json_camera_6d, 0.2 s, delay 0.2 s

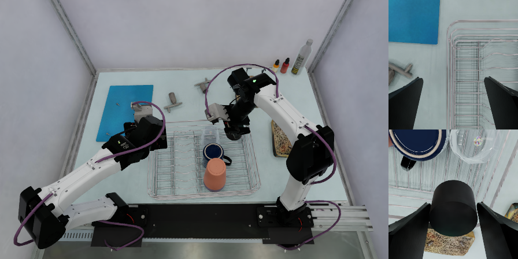R 145 -4 910, -38 54 75, -25 -84 47, 63. L -166 33 898, -4 -33 94, 100 -7 2, 86. Camera 952, -3 -51 -86
{"right": {"position": [0.145, -0.004, 0.910], "rotation": [-0.891, 0.007, -0.454, -0.248, -0.845, 0.474], "gripper": 0.063}, "left": {"position": [-0.166, 0.033, 0.898], "rotation": [-0.056, -0.942, -0.330, 0.998, -0.066, 0.020], "gripper": 0.086}}

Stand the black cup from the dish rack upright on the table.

{"right": {"position": [0.125, -0.055, 0.864], "rotation": [-0.735, -0.267, -0.623, -0.031, -0.905, 0.424], "gripper": 0.048}, "left": {"position": [-0.160, 0.016, 0.896], "rotation": [-0.134, -0.954, -0.267, 0.991, -0.123, -0.056], "gripper": 0.086}}
